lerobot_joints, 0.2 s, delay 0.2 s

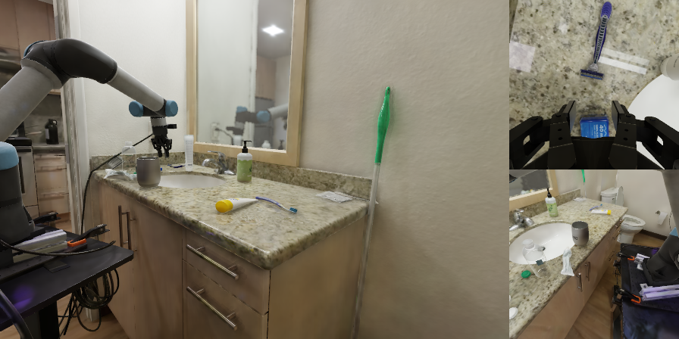R joints -187 -50 68 -117 -92 10, 790 25 84, 13 -5 -99, -29 -96 1, 42. Camera -440 -732 230, 97 20 -15, 21 -98 3
{"j1.pos": -187.4, "j2.pos": -49.8, "j3.pos": 68.4, "j4.pos": -116.5, "j5.pos": -91.8, "j6.pos": 9.5, "grip.pos": 50}

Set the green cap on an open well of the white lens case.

{"j1.pos": -187.4, "j2.pos": -50.1, "j3.pos": 68.4, "j4.pos": -116.5, "j5.pos": -91.7, "j6.pos": 9.5, "grip.pos": 49}
